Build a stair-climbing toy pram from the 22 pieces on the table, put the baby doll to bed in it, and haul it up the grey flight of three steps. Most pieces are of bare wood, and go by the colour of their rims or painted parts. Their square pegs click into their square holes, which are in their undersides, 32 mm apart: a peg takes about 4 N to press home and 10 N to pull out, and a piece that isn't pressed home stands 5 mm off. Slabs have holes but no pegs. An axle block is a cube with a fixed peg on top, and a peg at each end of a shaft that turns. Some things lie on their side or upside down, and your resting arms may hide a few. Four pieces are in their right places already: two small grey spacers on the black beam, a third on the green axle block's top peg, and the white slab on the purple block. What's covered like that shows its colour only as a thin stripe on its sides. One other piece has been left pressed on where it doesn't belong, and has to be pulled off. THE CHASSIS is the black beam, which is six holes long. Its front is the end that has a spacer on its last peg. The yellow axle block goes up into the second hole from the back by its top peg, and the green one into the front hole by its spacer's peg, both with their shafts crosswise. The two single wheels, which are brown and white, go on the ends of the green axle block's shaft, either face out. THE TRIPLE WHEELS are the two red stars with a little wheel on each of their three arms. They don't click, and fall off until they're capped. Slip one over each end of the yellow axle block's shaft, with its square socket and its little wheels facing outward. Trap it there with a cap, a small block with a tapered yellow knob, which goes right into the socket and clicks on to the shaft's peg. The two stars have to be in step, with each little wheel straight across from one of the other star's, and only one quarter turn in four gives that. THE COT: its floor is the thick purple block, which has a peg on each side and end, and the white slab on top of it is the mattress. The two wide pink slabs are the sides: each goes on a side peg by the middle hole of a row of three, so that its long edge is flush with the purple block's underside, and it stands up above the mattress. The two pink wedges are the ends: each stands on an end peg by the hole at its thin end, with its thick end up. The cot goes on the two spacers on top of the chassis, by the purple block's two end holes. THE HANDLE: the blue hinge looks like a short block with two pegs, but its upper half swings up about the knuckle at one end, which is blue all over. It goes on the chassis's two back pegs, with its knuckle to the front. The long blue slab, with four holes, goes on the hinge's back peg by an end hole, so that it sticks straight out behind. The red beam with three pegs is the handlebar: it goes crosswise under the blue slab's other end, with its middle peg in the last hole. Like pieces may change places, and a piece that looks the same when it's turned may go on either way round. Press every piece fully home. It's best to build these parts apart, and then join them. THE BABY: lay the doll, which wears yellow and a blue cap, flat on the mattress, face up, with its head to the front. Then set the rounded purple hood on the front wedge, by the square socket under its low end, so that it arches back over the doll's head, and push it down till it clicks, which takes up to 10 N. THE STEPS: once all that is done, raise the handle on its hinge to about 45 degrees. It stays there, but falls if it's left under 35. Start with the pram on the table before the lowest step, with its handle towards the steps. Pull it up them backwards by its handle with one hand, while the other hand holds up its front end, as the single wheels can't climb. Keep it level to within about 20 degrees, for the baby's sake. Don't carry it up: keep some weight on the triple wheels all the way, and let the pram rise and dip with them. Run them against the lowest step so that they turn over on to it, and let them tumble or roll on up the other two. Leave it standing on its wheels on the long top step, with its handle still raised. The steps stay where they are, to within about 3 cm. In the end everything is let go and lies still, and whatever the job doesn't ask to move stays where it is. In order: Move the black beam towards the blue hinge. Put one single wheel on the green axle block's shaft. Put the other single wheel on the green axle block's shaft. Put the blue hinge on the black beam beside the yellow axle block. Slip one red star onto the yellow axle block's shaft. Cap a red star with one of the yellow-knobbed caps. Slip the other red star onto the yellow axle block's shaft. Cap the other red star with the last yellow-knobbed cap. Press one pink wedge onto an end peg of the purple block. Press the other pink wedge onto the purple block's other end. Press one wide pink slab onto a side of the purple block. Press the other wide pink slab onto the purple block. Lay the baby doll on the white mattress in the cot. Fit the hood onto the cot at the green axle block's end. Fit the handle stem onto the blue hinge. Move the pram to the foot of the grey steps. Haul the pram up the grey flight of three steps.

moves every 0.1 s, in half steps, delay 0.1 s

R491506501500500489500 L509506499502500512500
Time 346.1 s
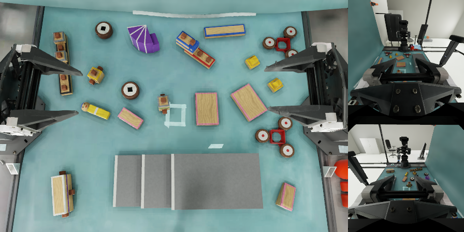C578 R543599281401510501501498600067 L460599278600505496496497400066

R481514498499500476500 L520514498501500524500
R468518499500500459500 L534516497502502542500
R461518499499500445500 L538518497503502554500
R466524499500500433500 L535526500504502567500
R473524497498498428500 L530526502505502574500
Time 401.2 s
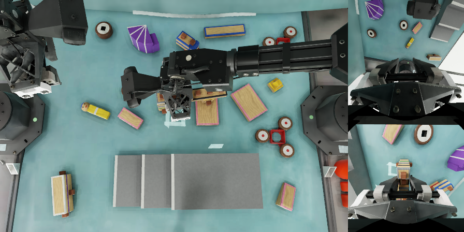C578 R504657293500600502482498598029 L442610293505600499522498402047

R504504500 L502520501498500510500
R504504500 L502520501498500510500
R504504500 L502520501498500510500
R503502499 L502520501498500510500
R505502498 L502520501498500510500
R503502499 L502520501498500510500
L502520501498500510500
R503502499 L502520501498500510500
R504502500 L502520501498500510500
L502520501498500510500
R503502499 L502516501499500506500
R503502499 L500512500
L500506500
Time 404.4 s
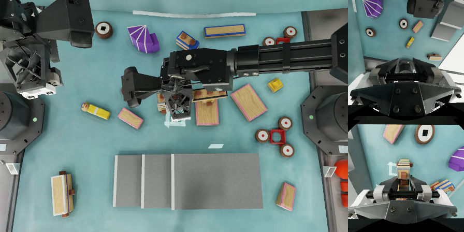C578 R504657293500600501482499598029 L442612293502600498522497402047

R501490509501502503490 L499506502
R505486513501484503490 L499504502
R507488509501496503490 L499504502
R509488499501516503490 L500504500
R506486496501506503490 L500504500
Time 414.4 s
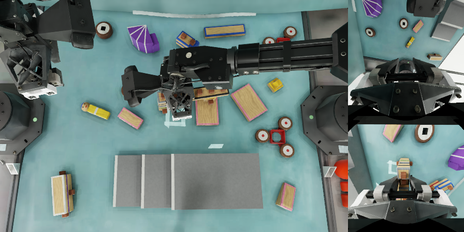C578 R505656293502600501484500599029 L442613293502600498522498402047

R492502509500480500490
R494498508501492503490
R498496506500516504490
R498496506501506503490
R502496510502484501490
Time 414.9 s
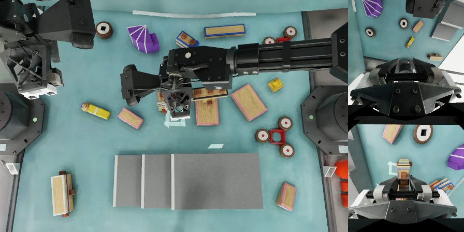C578 R504656293501600501485499599029 L442613293502600498522498402047

R502496501501496503490
R503496488501516503490
R501500492501506498490
R495502496500482496490
R495502496499494497490
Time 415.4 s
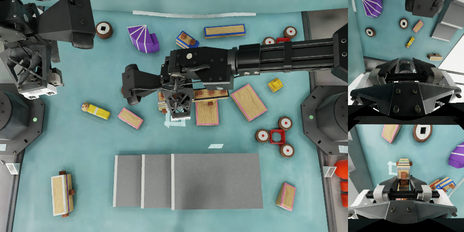C578 R505656293502600501482500598029 L442613293502600498522498402047

R491502492500514500490
R493504501500504500490
R493504512500480500490
R497510507500492500490
R499516502500516500490
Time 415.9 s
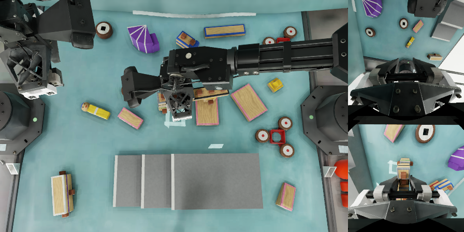C578 R505656293502600501480500598029 L442613293502600498522498402047

R498514504501512498490
R502514505501496498490
R501510503501492498490
R498508499
R500508500
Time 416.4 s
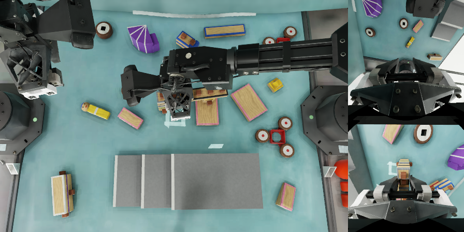C578 R504656293501600501484499599029 L442613293502600498522498402047

R500508500
R500508500
R499506502
R499506502
R500504500
R498504499
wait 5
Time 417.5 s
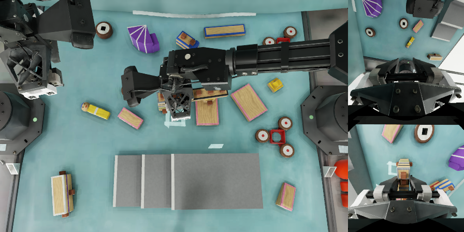C578 R504657293502600501483499599029 L442613293502600498522498402047

R497480503
R497460507500498504490
R496460505500500504490
R495460502499504506490
R495462502499504506490
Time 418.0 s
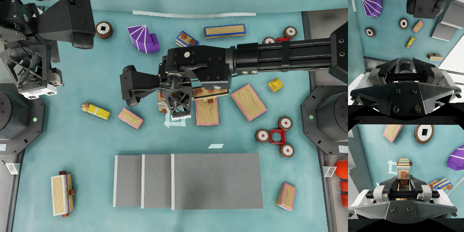C578 R504654293503600501482500598029 L442613293502600498522498402047

R495460502499504506490
R497462503500504504490
R496460505500504504490
R496468505499504506490
R497474503499504506490
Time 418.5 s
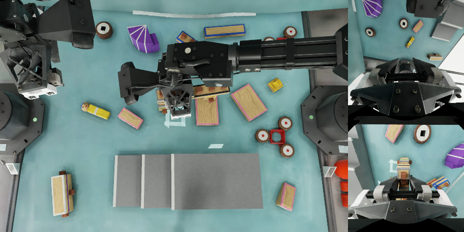C578 R504651293503600501482500598029 L442613293502600498522498402047

R497486501500504504490
R498498499
R499498497
R500494500
R504496500
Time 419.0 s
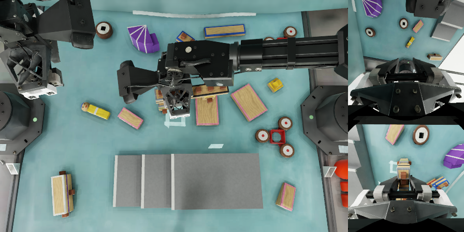C578 R503651293501600501483499599029 L442613293502600498522498402047

R504496500
R504496500
R505496498
R507496499
R504494500
R503492499
R503492499
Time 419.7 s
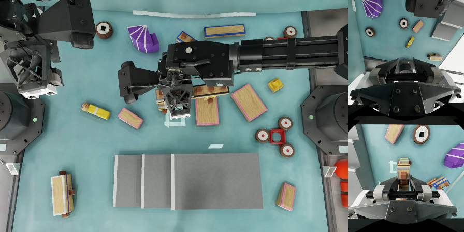C578 R504651293502600501484500599029 L442613293501600498522498402047

R503494499
R503492499
R503492499
R501498503501500498490
R501502503500502496490
R503506503
R498506504
R497504503
R498506504
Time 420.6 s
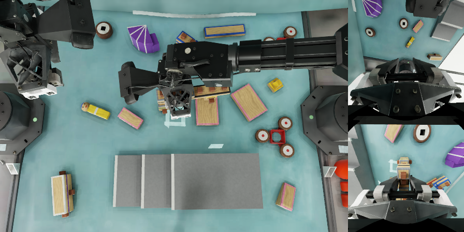C578 R505652293504600501483500599029 L442613293501600498522498402047

R497504503
R499504502
R499508502
R500510500
R501510498
R503510497
